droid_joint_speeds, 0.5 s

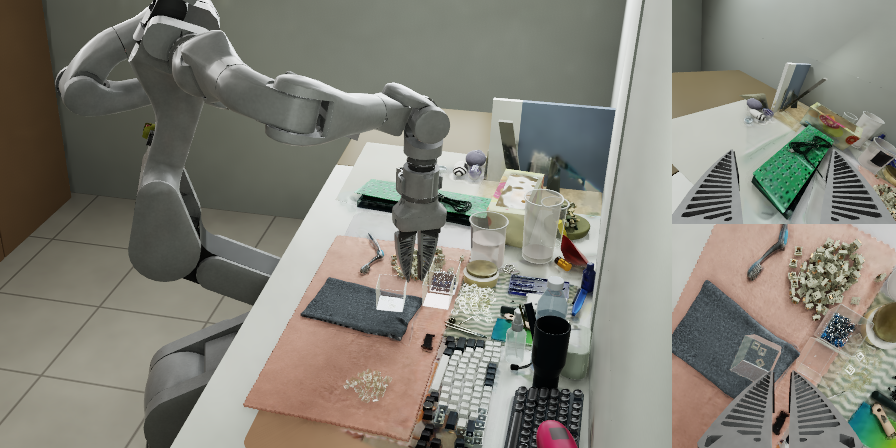R joints 39 -74 -124 -126 10 -42 69, 270 -294 86, -2 0 -100, 99 13 -2, 20. L joints 142 -17 -8 -167 -17 32 -11, 207 250 165, 92 -2 -39, 12 -94 32, 119. Base. Camera -75 -1878 1071, 10 87 -48, 99 -12 0

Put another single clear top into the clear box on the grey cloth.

[0.00, 0.30, -0.05, 0.96, -0.36, 2.03, 0.01, 0.83, 0.00, 0.00, 0.00, 0.00, 0.00, 0.00, 0.00, 0.01, 0.000, 0.000, 0.000]
